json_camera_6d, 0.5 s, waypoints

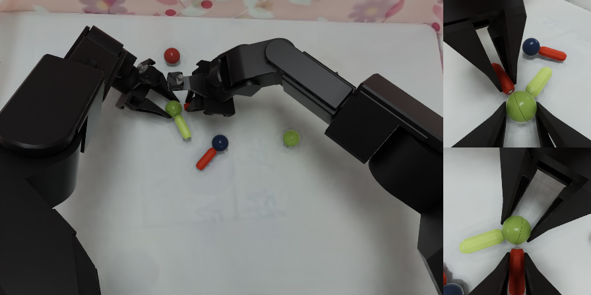R -60 -86 795, -59 27 76, -15 -96 23, 16. L -105 -82 801, 74 48 46, -41 87 -25, 33. Camera 790, 7 -24 -97
{"right": {"position": [-0.060, -0.086, 0.795], "rotation": [-0.791, -0.023, -0.612, -0.148, -0.963, 0.227], "gripper": 0.016}, "left": {"position": [-0.105, -0.082, 0.801], "rotation": [0.525, 0.003, -0.851, -0.414, 0.875, -0.252], "gripper": 0.033}}

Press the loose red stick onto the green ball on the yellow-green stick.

{"right": {"position": [-0.069, -0.084, 0.792], "rotation": [-0.784, -0.020, -0.620, -0.152, -0.963, 0.223], "gripper": 0.001}, "left": {"position": [-0.104, -0.081, 0.800], "rotation": [0.520, 0.003, -0.854, -0.414, 0.875, -0.250], "gripper": 0.023}}
